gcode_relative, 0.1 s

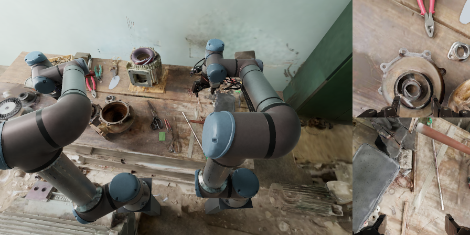R 484 -132 184, -8 6 -99, -24 97 8, 87. L 480 604 170, -2 -6 -100, 26 -96 6, 51. Camera -160 26 1009, 52 0 -85, -3 -100 -2

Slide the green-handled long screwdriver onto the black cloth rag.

T1 G91 G1 X-3.0 Y10.6 Z-12.1 A-0.7 B0.9 C0.7 S87.5
T2 G91 G1 X0.0 Y0.0 Z0.0 A0.0 B0.0 C0.0 S50.2
